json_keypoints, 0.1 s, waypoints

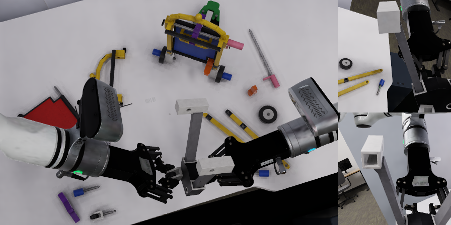R 226 -37 265, -8 98 -20, 91 -1 -41, 14. L 242 31 261, -31 -69 -66, -91 2 41, 24. Camera 163 50 978, 25 -7 -97, -27 -96 0
{"right": {"points": [235.9, -153.9, 289.4, 210.6, -36.7, 272.2, 241.5, -37.0, 258.3]}, "left": {"points": [279.1, 113.5, 340.1, 221.8, 31.2, 270.6, 262.1, 30.4, 252.4]}}

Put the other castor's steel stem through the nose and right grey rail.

{"right": {"points": [235.6, -153.9, 289.8, 217.1, -36.7, 269.4, 235.3, -37.0, 261.2]}, "left": {"points": [288.3, 134.9, 350.9, 228.1, 52.1, 283.3, 275.2, 51.2, 262.1]}}
